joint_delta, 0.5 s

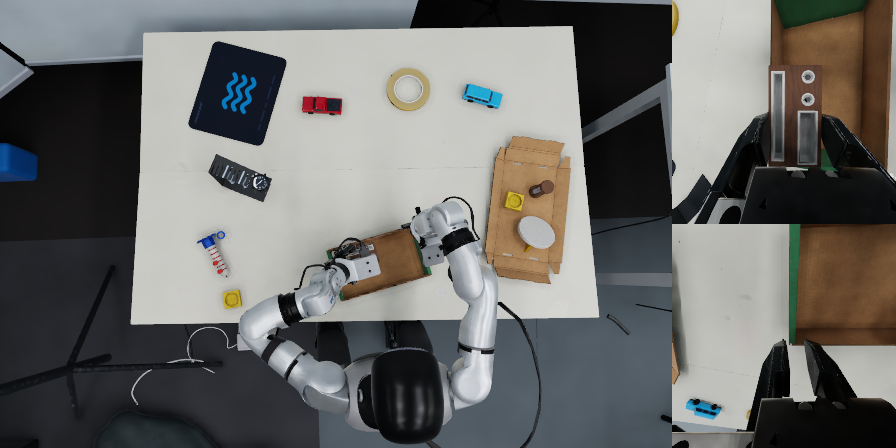R joints -110 -29 117 55 -22 -75 27, 325 -96 82, 1 -3 -100, -23 97 -3, 19. L joints -62 61 -48 -38 -50 70 -12, 264 60 81, 34 -42 -84, -94 -24 -26, 50. Camera 224 109 1222, 11 0 -99, -4 -100 0

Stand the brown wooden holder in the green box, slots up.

R500500500500500500500499 L571486431523597419542458
